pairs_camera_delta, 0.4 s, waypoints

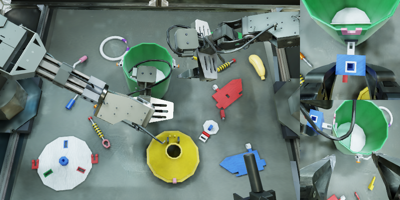R 78 -100 778, -62 23 75, -12 -97 20, 63. L -14 26 840, 2 -6 100, 100 4 -2, 44. Camera 836, -1 -44 -90

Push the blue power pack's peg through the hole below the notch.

R: position x=+0 y=+0 z=+0 rotation rx=+0.0 ry=+0.1 rz=+0.0 grip=+1 | L: position x=+1 y=-12 z=+6 rotation rx=+0.2 ry=-0.3 rz=-0.3 grip=-44
